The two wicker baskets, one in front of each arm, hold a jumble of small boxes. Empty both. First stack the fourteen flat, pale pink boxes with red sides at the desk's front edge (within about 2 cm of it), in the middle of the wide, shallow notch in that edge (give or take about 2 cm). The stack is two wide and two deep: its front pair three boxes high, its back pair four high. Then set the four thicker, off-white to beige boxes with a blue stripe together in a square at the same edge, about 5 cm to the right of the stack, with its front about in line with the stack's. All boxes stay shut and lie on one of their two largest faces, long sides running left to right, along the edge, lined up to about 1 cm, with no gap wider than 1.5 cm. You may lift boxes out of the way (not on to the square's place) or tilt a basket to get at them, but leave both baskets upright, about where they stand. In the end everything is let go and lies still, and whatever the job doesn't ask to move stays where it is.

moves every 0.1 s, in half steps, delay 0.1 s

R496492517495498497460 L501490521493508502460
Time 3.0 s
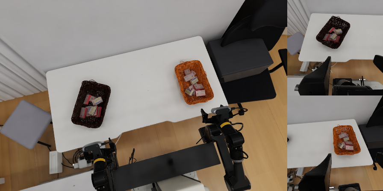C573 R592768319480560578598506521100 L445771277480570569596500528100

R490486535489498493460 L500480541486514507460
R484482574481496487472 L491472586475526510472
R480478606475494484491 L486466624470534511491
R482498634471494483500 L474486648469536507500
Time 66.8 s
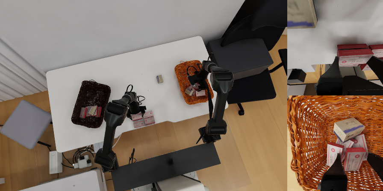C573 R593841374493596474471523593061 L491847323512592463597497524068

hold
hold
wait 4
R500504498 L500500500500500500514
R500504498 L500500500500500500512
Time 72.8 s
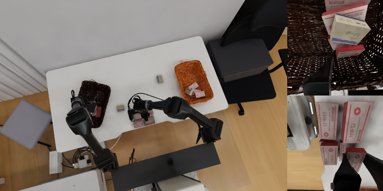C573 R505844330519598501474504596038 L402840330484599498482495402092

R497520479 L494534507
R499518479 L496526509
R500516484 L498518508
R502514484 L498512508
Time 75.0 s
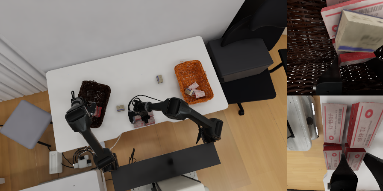C573 R506847327519598500473505596044 L401847332485599498483496402069

R502492500 L502490499
R505484497498500500500 L505478497498500500490
R506466499 L518448494497486497490
R508452502 L529420493497472495490
R548434524498500500500 L556396489495444488490
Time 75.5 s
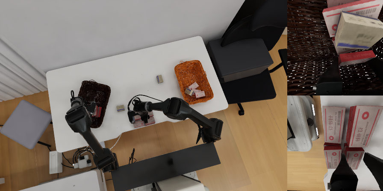C573 R505844327517599500474505596044 L401843331486599497487495401069

R588424544496502501500 L582384485494424484490
R617436578493504502500 L610404481490410481490
R621452604494504507500 L626428479486406482490
R621468614496504509512 L639460478481406485490
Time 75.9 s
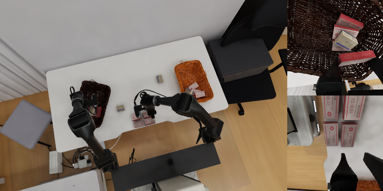C573 R518833334517599497475508597044 L414826330495599489527491404069

R623476612498504508512 L645480471474406488490
R630478602498504508507 L647494462469406492490
R635480595500504508500 L649498456464408495490
R643480580500502508500 L651504454459410498490
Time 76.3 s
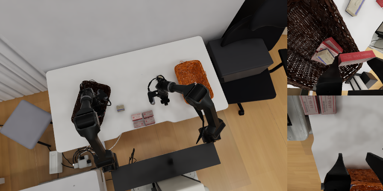C573 R538829353512599494479508597055 L436824327509597478571478433069

R650480569502502507500 L655510455456412502490
R656478554502502507500 L656528460455420506490
R658478543505504505500 L655542462455426508490
R663478525505504505500 L653550457454432511490
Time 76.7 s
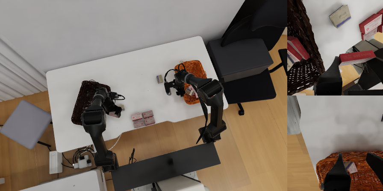C573 R562826364507600495482507598056 L460826322521591464593470478069

R666480513507504504500 L649554456455434514490
R655482497508504502500 L632552456459442517490
R645482486508504502500 L619548459464450520490
R612486480506504501500 L586536467473464516490
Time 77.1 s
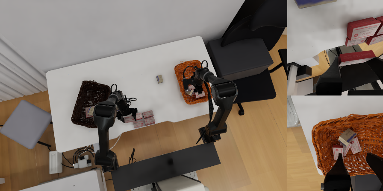C573 R585823367504600498486503599056 L481835315527583452596477514069

R585490480504504499500 L562526474480474514490
R547494485 L534512486490486508490
R523496489 L518504494495494503490
R510498492 L509500498
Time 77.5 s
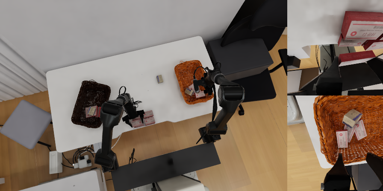C573 R600821365504600501489500599056 L492840310529579446594488533069

R508500494 L504500499
R508500494 L504500499
R508500494 L504498499
R506500493
R503500497
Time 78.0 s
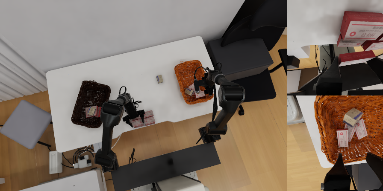C573 R601821364504600501489500599056 L493840310529579446594488533069

hold
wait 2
R496504499499520504493 L500510500500504498490
R492508498501540506493 L501524502500506498490
R487514495502570511500 L500532502
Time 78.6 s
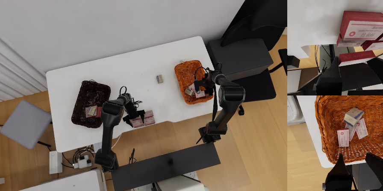C573 R601821364503600501493500600051 L493841310529579445594489533069

R483518494501590515500 L500534502
R482522491498602516500 L499530504
R481524493496606517500 L499526504
R483524494494606515500 L503518505500502498490
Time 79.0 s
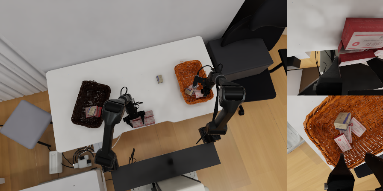C573 R599823363497600502539500592049 L493846310528578444594489532069

R485522494494606515500 L508514508
R487522493492606515500 L509508506
R489522493492606515500 L506504501
R491522496490606514500
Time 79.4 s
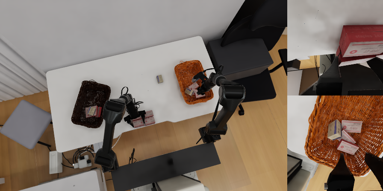C573 R598825363492600502578505562049 L494848311529578445594488532069

R491520496490606514500
R493520496488606514500
R495520495488606514500
R495520495487606511500
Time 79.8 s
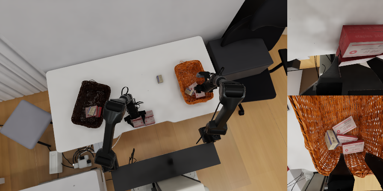C573 R597828362486599505599514501049 L494848311529578445594488532069

R497520495487606511500
R499520496487606511500
R499520494487606511500
R501520494485606511500
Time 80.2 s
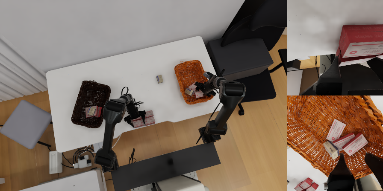C573 R596830361484598507582517446049 L494848311529578444594488531069

R502522492485606513500
R501524494485596511500
R501528494487586509500
R497532495490556506500
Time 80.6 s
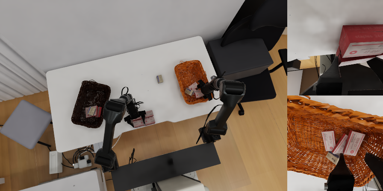C573 R597833360483598509541515410049 L494848311529578444594488531069

R495534495493532502500
R495526495496514501500
R495516495496506501500
R495510495
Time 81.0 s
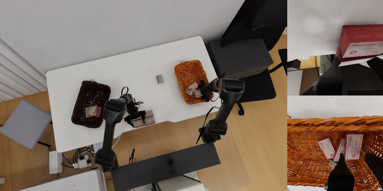C573 R597837360484598510522513403049 L494848311529578444594488531069

R495508495
R495506497
R495506497
R494504499
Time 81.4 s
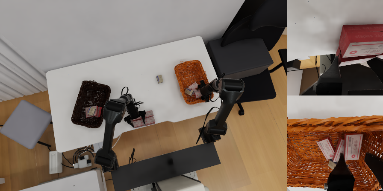C573 R597838359484598509521512403049 L494848311529578444594488531069

R496502499
hold
hold
hold
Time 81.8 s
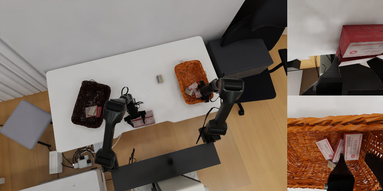C573 R596838359484598508521512403049 L494848311529578444594488531069

R499502504
R499504506
R496510507
R496514509504500501500
R496516507
R498518508
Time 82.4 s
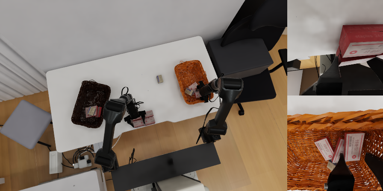C573 R595840359483598508521511403049 L494848311529578444594488531069

R501514504
R501510502
R501506502
R502504500
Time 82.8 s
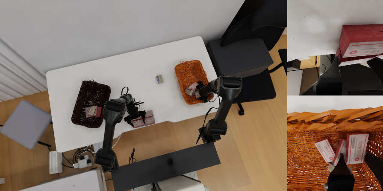C573 R595842360483598509521513403049 L494848311529578444594488531069

hold
hold
hold
R500502500 L500500500500500502514
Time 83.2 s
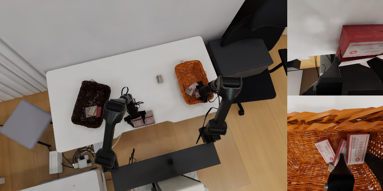C573 R595842360483598509521513403049 L494848311529578444594488531069

R498504501 L500500500500500500505
R498504501500498500460
R498502501500498500460
R500500502500500500462
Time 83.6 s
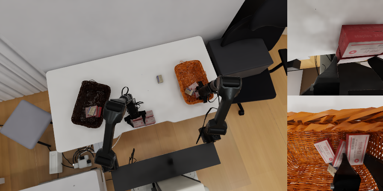C573 R595843360483598509521513403039 L494848311529578444594488531073

R500500502500500500462
R500500502500500500462
R498488500 L496492499
R499476498499500504490 L495484497
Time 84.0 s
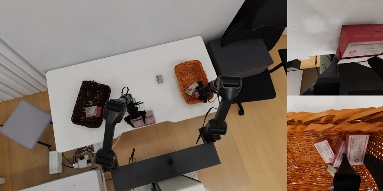C573 R595843360483598509521513403038 L494848311529578444594488531073

R487448495501480504490 L495468497500502500500
R473422493503462503490 L493452496
R457408481504434501490 L470418505510508492500
R445406470502412499490 L448388512520514486500
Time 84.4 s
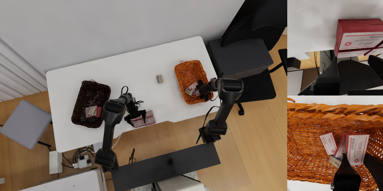C573 R593835360482598509533515407038 L495843311529578445594486530073

R441420463502398492490 L413386528534520479500
R442434461502396490490 L389400541544526478500
R438454460505396489490 L367442556547528483488
R433468461507396489490 L356474566548530487488
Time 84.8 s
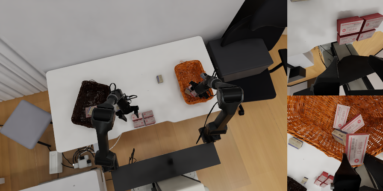C573 R583823356482598501577515438038 L482825318535584458594470518070

R425480461509396490490 L349494562545530492494
R421486460508396492490 L343500563546530497500
R422490458508396494490 L338498555547530503500
R422492456510396494490 L334496546546530507500
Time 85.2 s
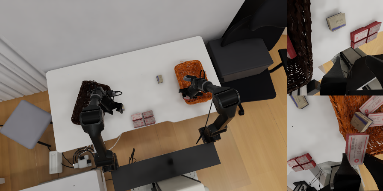C573 R570821349487599496599512492038 L458824327536589473592462497061

R422496456510396494490 L332494531543532510500
R420500458512394495490 L328492520540532514500
R417506459512396495490 L338492506535530517500
R413512458512396495490 L349492496531526518500
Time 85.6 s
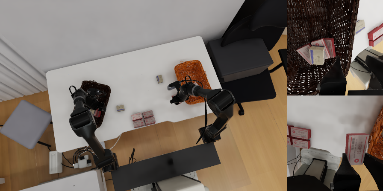C573 R556821342492600495586509550038 L432823332531594488591467475061

R407520459514396493490 L381492492523520516500
R398528461515396496490 L409492492515514514500
R390536455517396496490 L445494497510510511500
R383542447517398498490 L470496503506506508500
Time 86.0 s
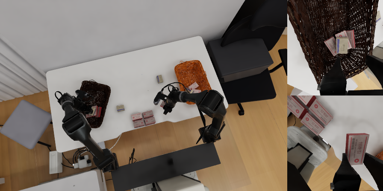C573 R542824335498600497550503586038 L415822330526597496590475464061

R389544438516404500490 L483498504505504505500
R397544434514410501490 L486498505503502505500
R421532444512432503490 L486498505503502505500
R442522457508450502490 L486498505503502505500
